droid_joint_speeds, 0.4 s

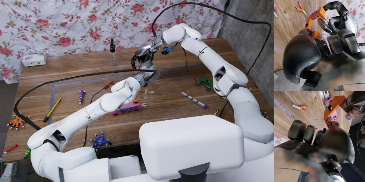R joints 12 -26 -59 -54 2 22 61, 608 -9 229, -52 33 -79, -78 -55 28, 25, tips 2 -154 238, 3 -186 238, 9 -149 145, 31 -152 139, 49 -153 126. L joints 15 44 61 -126 75 1 -37, 548 -49 232, 55 4 -83, 64 -66 40, 11, tips -29 161 222, -29 181 220, -17 158 128, 3 162 122, 21 171 111. Camera -174 120 1060, 61 -9 -78, -15 -99 0

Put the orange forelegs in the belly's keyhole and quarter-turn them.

[0.04, -0.10, 0.07, 0.11, 0.08, 0.08, 0.02, 0.77, 0.000, 0.000, 0.000, 0.000, 0.000, 0.000, 0.000, 0.000, 0.000, 0.000, 0.000, 0.000, 0.000, 0.000, 0.000, -0.08, -0.09, -0.15, 0.20, -0.69, -0.06, -0.24, 1.00, 0.000, 0.000, 0.000, 0.000, 0.000, 0.000, 0.000, 0.000, 0.000, 0.000, 0.000, 0.000, 0.000, 0.000, 0.000]
